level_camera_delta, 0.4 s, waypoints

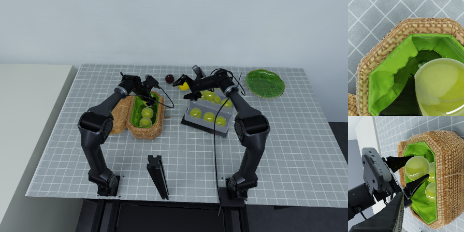R 27 705 574, -79 59 19, 57 81 -16, 91. L -141 802 589, 21 95 24, 67 4 -74, 62. Camera 934, -1 86 52, 100 1 0

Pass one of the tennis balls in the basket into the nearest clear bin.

R488487496502497510501 L576440495517506433468
